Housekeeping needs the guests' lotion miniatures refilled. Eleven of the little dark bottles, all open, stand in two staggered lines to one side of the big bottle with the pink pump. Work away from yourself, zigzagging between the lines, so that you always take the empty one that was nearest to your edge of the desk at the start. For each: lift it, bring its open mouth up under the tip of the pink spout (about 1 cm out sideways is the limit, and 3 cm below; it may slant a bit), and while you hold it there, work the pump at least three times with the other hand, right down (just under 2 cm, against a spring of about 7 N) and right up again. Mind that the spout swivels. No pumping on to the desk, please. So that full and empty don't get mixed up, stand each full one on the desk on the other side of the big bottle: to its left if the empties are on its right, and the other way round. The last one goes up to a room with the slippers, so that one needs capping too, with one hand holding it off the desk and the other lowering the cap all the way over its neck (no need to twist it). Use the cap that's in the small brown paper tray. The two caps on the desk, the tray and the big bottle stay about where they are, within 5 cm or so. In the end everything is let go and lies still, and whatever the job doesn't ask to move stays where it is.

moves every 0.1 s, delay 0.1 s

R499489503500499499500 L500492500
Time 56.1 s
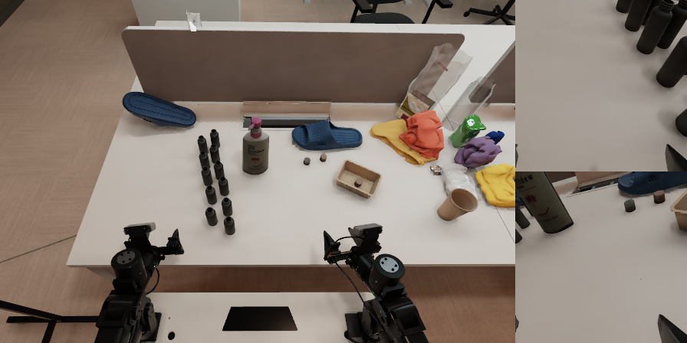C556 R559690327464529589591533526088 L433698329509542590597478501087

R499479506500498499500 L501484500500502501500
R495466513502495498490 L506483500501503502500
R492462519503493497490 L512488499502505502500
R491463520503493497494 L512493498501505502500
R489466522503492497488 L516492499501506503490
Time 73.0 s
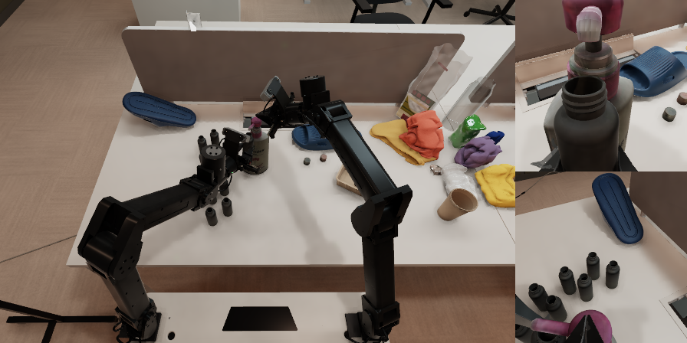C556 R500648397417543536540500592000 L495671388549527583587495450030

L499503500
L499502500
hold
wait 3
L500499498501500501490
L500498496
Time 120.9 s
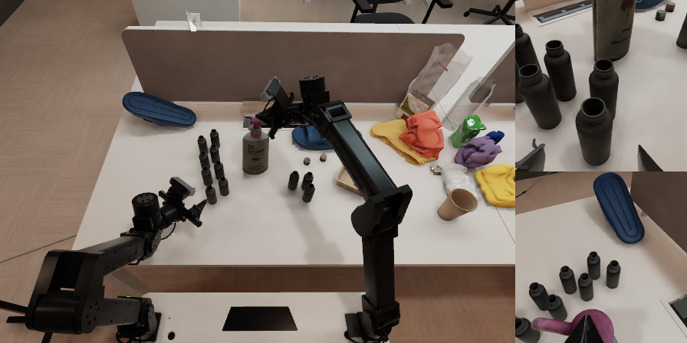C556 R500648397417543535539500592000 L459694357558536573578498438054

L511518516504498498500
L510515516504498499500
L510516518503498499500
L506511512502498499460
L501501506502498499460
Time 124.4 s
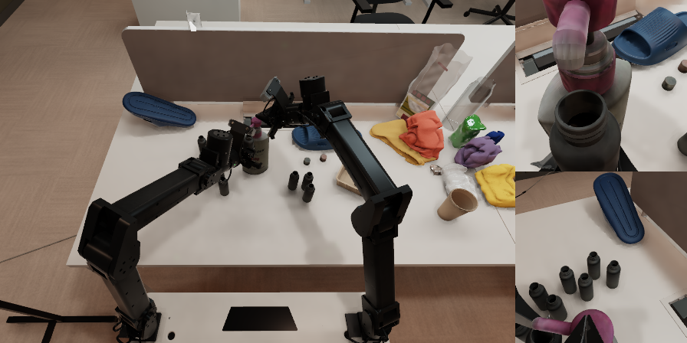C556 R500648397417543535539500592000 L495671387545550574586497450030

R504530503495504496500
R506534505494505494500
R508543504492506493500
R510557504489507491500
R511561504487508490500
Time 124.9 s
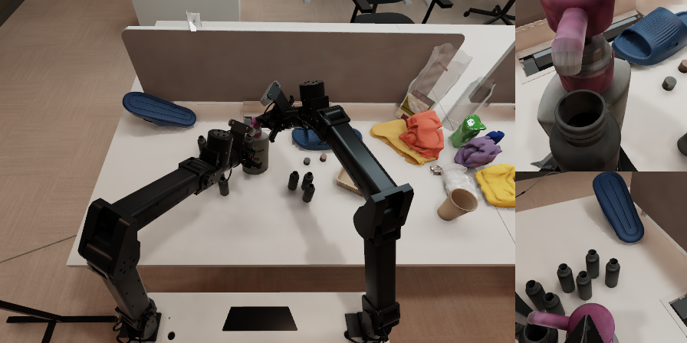C556 R500652397417543536539499592000 L495671387545550574587498450030

R511550504489508490500
R511544503489507490500
R509521501491505493500
R505499500495503496500
R502488498498501499500
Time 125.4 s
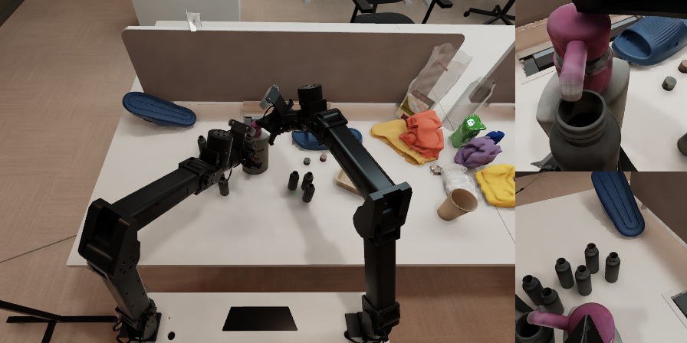C556 R500654397418544536540500592000 L495671387545550575587498450030

R499482498501499501500
R502512499495501497500
R504529502494503496500
R505533503493504495500
R507541503491505493500
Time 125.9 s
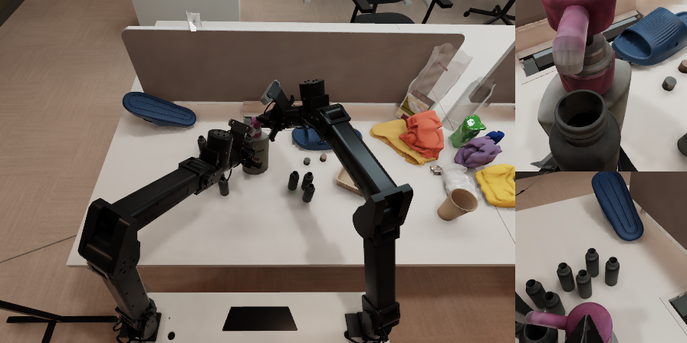C556 R500651397417543536540499592000 L495671387545550575587498450030

R509556503488507491500
R511561503487507490500
R511550503489507491500
R511544501489507491500
R507521500491505493500
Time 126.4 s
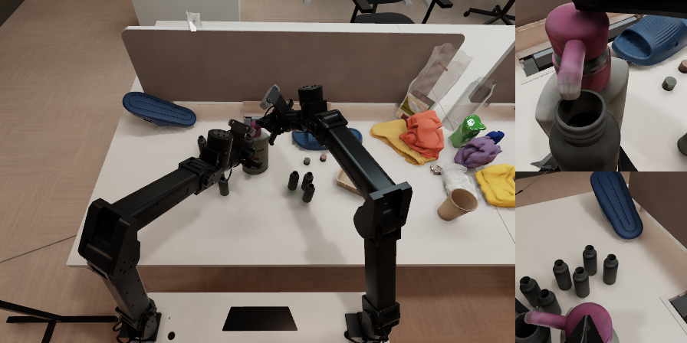C556 R500655398417542537540498592000 L495671387545550575587498450030

R504499499494502496500
R502489498498500498500
R498483497501498501500
R502512499495501498500
R504528502493503496500
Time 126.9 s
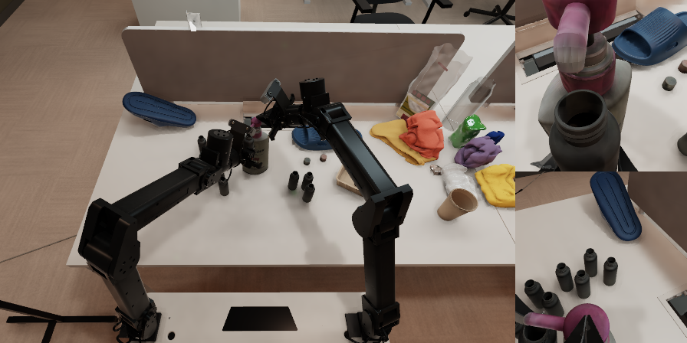C556 R501650397418544536540499592000 L495671387545550575587498450030

R505532502493504495500
R507542502491505493500
R509557503488507491500
R510561503487507490500
R510551502488507491500
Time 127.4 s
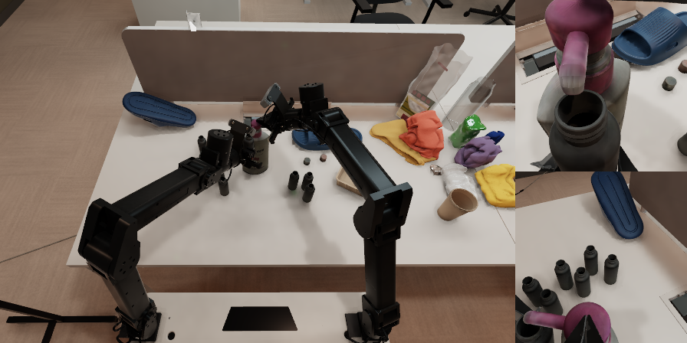C556 R500654398417543536540499592000 L495671387545550575587498450030

R510544501489507491500
R507521500491505493500
R504499499494503496500
R501485497498500499500
R498477497501498501500
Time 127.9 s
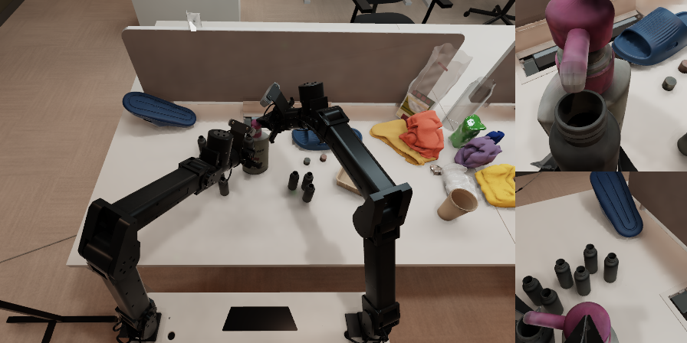C556 R501651398418544537540499591000 L495671387545550575587498450031

R499492498
R499498498
R499504499
R500505500
R499504500
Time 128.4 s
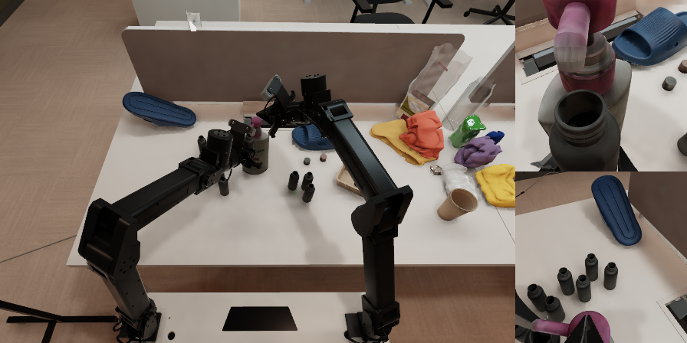C556 R501647397417543536540499592000 L495671387545550575587498450031

R499505500
R500503500
hold
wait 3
L496504490
L491509480501501500490
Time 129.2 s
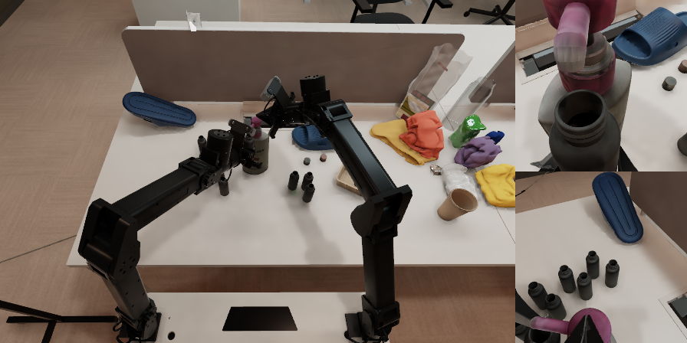C556 R500648397417544536539500592000 L495671386544550574587498450031

L498511471502503499490
L507509469503504498490
L513510468504505498490
L519509473504505498490
L525508478504504497490
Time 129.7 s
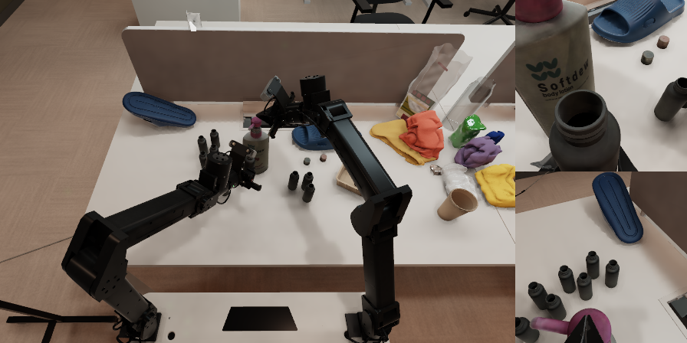C556 R500648397417544536539500592000 L497678372549549572583498445031

L529507480504505497490
L521507486503503498490
L522509488503503498490
L526509487503503498490
L532511484503505498490
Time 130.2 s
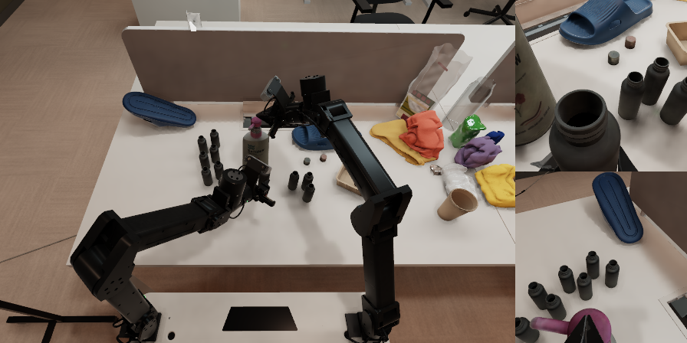C556 R500648397417544536539500592000 L510682364555544571579499439031

L523508489502503498490
L523508491502503498490
L527510491503504497490
L534512488503505497490
L525507492503503497490
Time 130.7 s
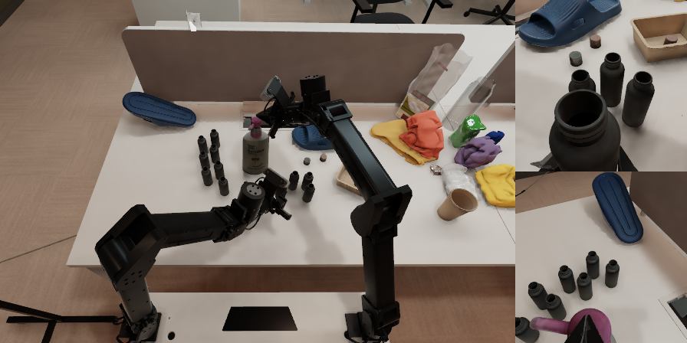C556 R500648397417544536539500592000 L524688358562541567574499433031

L524507494503503497490
L527511496503504497490
L533516492503505497490
L524511493503504498490
L521513497503503498490
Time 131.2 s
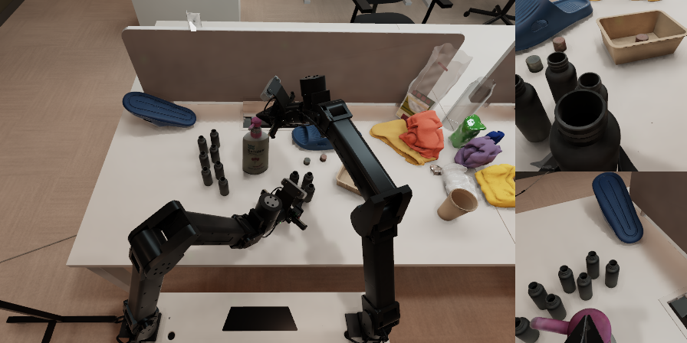C556 R500648397417544536539500592000 L537695355567537564569499428031

L522519500503503497490
L522524499502503498490
L516521500502503499490
L512515502502502498490
L506509502
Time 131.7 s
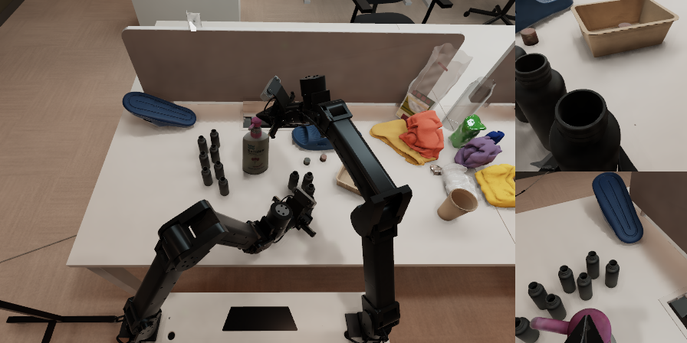C556 R500648397417544536539500592000 L546705355570535562567499426031

L502503500
L500501499501501500525
L500501499500501500525
L500500499500501500521
hold
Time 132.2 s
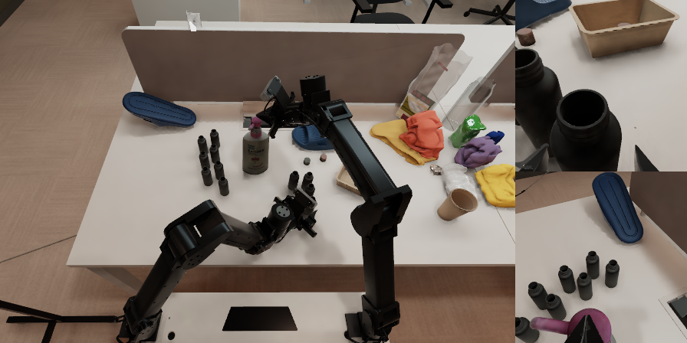C556 R500648397417544536539500592000 L547706355571533563567499425052

L491494494
L482488490
L474481490501499500500
L469478492
L466482493501498500500
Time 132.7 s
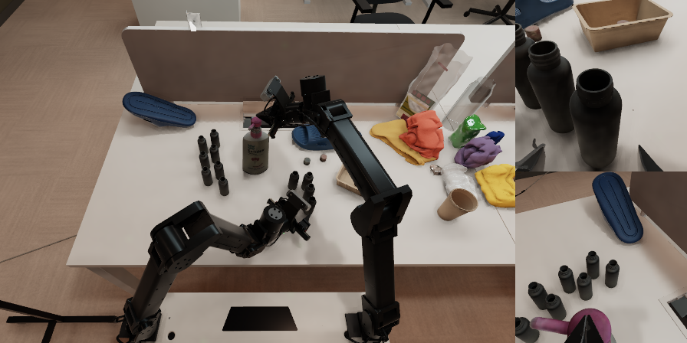C556 R500648397417544536539500592000 L539703351570534562566499425054

L465485496
L464488497500498500500
L463489498
L478492499
L478494499500499500500
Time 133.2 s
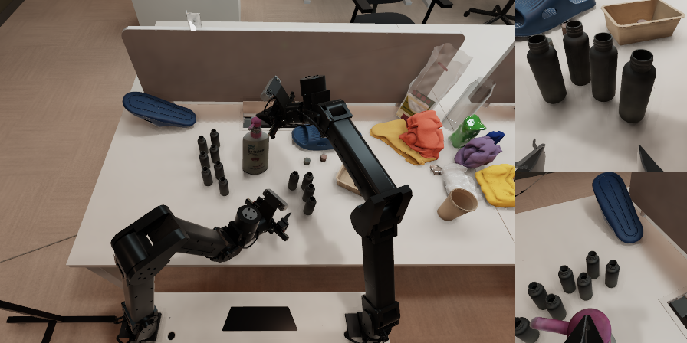C556 R500648397417544536539500592000 L523697349568534565569499428054

L470494499
L463493500500498500500
L476496501
L477498500
L470498501
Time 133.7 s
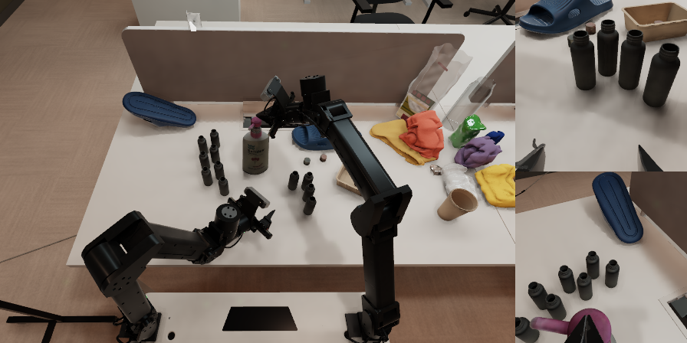C556 R500648397417544536539500592000 L510694348567534566571499429054

L461497503500499501500
L476498501
L478499501499500501500
L471500504499500501500
L462499507499498502500
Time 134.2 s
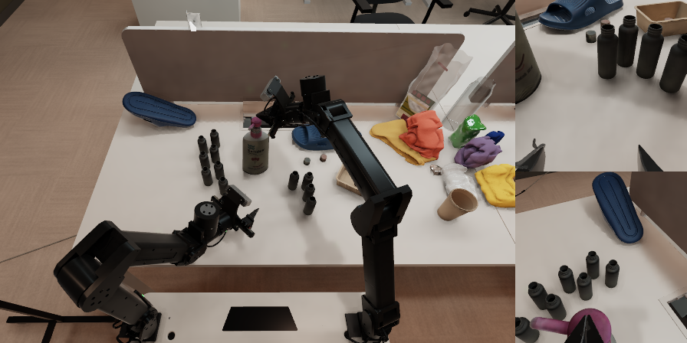C556 R500648397417544536539500592000 L497692350566534567572499430054

L477500503
L479501503
L472501506499500501500
L464500510
L478500505
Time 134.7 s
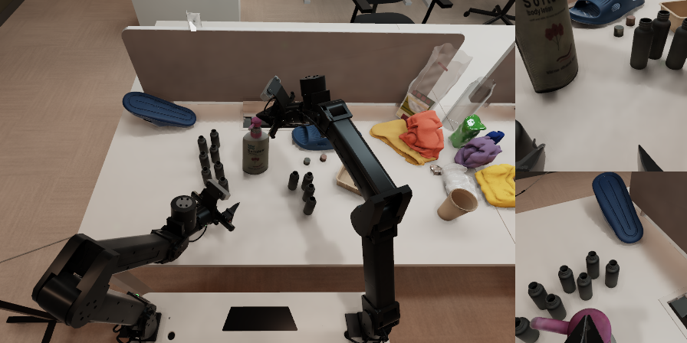C556 R500648397417544536539500592000 L482690353563534569574499433054

L482501505498501501500
L480500507
L477499510499499501500
L482499508
L487499506
